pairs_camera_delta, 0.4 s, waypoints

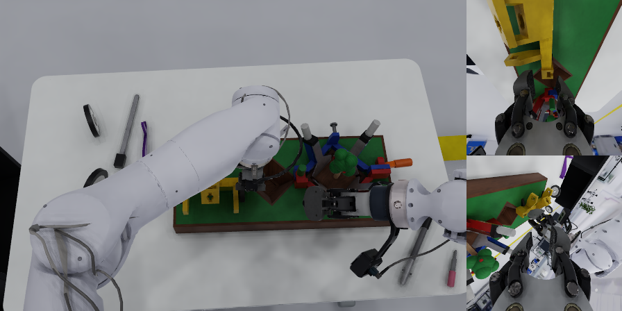R 144 85 831, -83 7 55, -55 -5 -83, 30. L 35 45 956, -2 39 92, 0 -92 39, 39. Camera 1019, 0 -39 -92

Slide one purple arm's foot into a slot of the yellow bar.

R: grip=+1 | L: position x=-89 y=+17 z=-51 rotation rx=+2.5 ry=+7.4 rz=+24.4 grip=+1
